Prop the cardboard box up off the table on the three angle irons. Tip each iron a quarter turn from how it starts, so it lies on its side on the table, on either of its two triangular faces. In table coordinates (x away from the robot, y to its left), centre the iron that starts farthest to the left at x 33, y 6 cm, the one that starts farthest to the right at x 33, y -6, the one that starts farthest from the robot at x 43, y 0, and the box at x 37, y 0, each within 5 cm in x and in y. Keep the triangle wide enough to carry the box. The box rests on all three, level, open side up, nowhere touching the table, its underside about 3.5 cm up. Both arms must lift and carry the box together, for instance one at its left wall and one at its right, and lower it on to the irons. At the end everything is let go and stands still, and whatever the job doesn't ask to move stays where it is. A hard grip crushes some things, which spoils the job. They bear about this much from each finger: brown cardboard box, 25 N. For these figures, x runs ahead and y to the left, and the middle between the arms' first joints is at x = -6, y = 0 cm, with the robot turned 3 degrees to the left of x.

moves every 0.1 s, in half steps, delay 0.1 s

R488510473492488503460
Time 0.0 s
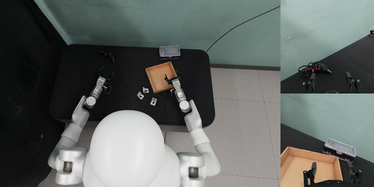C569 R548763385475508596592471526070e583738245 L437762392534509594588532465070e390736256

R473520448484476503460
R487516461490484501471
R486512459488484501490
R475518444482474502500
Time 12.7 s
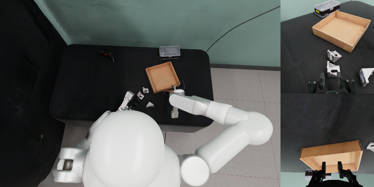C569 R543768353496587550400500491027e601671278 L487774346548550572583500445029e399742243

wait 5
L507516515
L513530533
L510520525
L510512519
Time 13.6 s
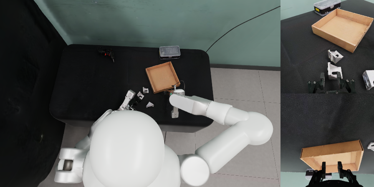C569 R543768353496587550400500492027e601671278 L488778350547550572584500445029e401743245

L514514519
L512512519
L511510515
L509506511
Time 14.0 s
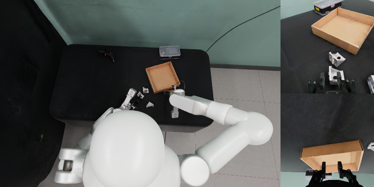C569 R543768353496587550400500492027e601671278 L490781354547550572584501445029e403744248

L507504509
L505500506500500500477
L502500502500500500477
L502500500500500500487
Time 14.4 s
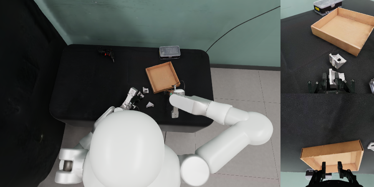C569 R543768353496587550400500492027e601671278 L491782355547551572583500445007e405744249

hold
hold
hold
L500480500
L500462500
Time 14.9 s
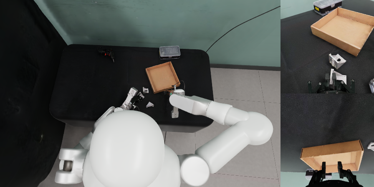C569 R543768353496587550400500492027e601671278 L491781354547551572583501445007e405744249

L498468502
L496488502
hold
hold
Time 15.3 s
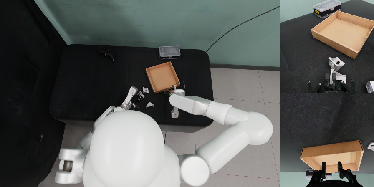C569 R543768353496587550400500492027e601671278 L491777355547551572583501445007e404744250

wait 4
L500492498492514505493
L500484496485528511493
L493474507489530515494
L494478505489530517494
